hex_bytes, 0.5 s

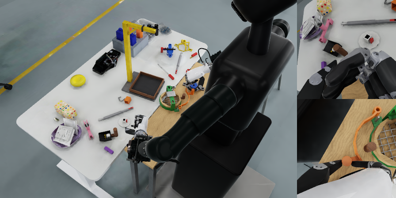R 258 1083 925, -7 87 -49, -99 -2 11, 16, tips -15 125 191, -16 169 200, -26 128 150, -48 134 143, -69 139 137. L -91 1048 656, -68 67 29, 67 41 62, 34, tips 57 128 192, 60 184 201, 60 135 146, 80 139 136, 101 145 128. Camera 1143, 0 78 62, 100 0 0

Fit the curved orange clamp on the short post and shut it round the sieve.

7DC85F8217F37F17D2FFF8008008008008008008008008008008008008008008008008008008008008009E4800800800800800800800800800800800800800800800
